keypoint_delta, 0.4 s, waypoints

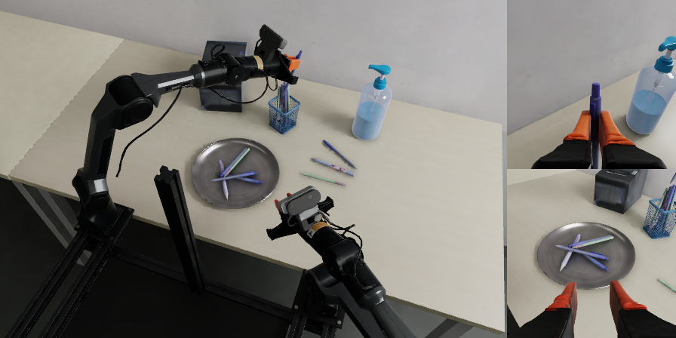R 74 833 528, -44 37 82, 87 -6 49, 30. L 112 747 923, 77 34 54, 57 -2 -82, 7. Camera 1019, 0 80 60, 100 0 0

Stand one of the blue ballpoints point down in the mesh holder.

R500500500496500498504500502 L477550539497432530503435516
